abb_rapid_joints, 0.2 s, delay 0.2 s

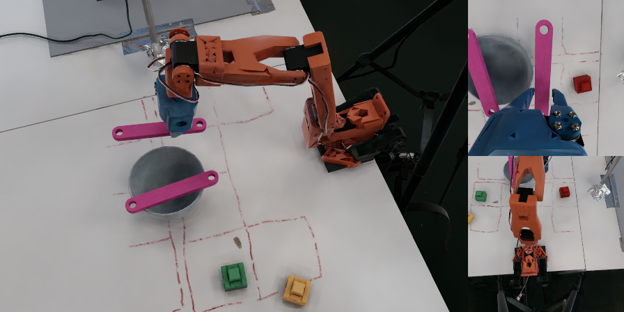R joints 9 14 -25 92 -84, 239 -52 103, 17 -7 -98, -10 -99 5, 20. Camera 256 298 659, -13 -44 -89, -96 29 0
MoveAbsJ [9.1,13.6,-24.8,91.5,-83.8], vmax, fine, tool0;
g_MoveTo 20.5;

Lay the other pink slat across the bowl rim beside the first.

MoveAbsJ [2.6,17.9,-32.4,94.9,-83.8], vmax, fine, tool0;
g_MoveTo 0.0;
